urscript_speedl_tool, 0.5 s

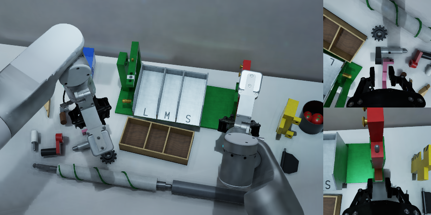R 174 947 499, 16 71 69, 98 -4 -18, 24. L -149 939 491, 6 100 2, -91 6 -40, 26. Camera 1043, 0 87 49, 100 0 0

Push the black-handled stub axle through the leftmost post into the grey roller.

speedl(in_tool([0.000, 0.000, 0.000, 0.00, 0.00, 0.00]), a=5) # right
rq_move(170) # right
speedl(in_tool([0.001, -0.004, 0.033, -0.04, 0.00, 0.07]), a=5) # left
rq_move(163) # left
